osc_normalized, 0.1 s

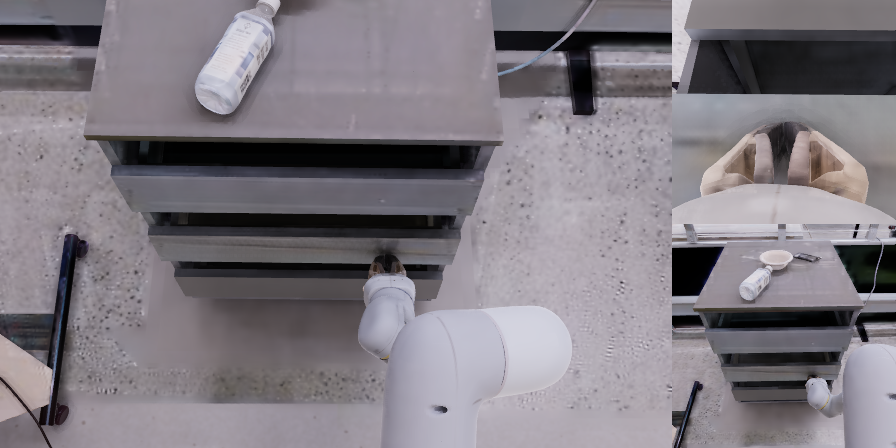R 661 -170 355, 77 0 -64, 0 100 0, 0. Camera 158 -73 1693, 40 0 -92, 0 -100 0

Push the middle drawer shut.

[0.007, 0.001, 0.001, 0.000, 0.000, 0.000, 1.00]
